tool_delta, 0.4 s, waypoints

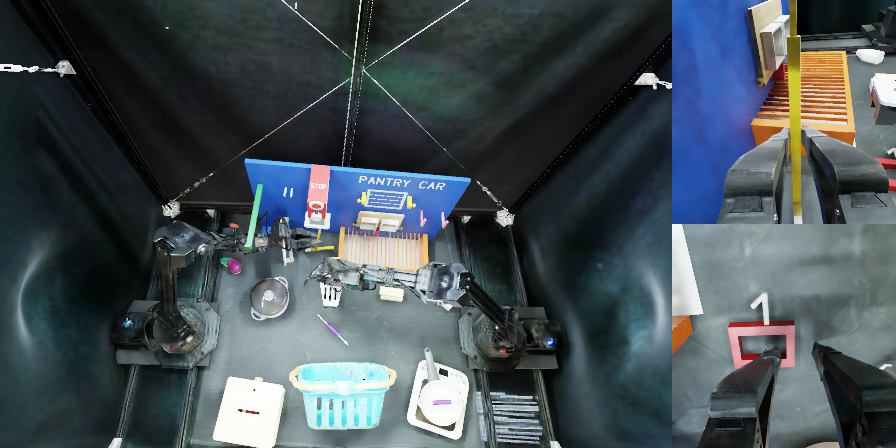R 40 1221 364, 9 100 -1, -6 0 -100, 23. L -10 1131 508, 98 9 15, 15 5 -99, 7. Camera 1244, 4 89 45, 100 -5 0

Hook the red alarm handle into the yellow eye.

R500496495500499500501 L500500500500500500493
